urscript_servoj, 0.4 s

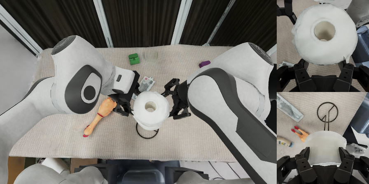R joints 19 -41 -10 -155 27 113 31, 307 -91 330, -9 50 -86, -97 -24 -4, 63. L joints -27 -35 4 -151 -30 118 53, 310 20 329, -11 -47 -88, -96 28 -3, 63. Camera 118 -14 888, 40 4 -92, 4 -100 -3
servoj([0.3401, -0.7073, -0.1738, -2.7013, 0.4674, 1.9783, 0.5461]) # right
rq_move(67) # right
servoj([-0.4653, -0.6033, 0.0773, -2.6339, -0.5188, 2.0599, 0.9234]) # left
rq_move(66) # left

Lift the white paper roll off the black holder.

servoj([0.3231, -0.4458, -0.3439, -2.4473, 0.3887, 1.8908, 0.4333]) # right
servoj([-0.5144, -0.2401, 0.0098, -2.3023, -0.5574, 2.1075, 0.8292]) # left
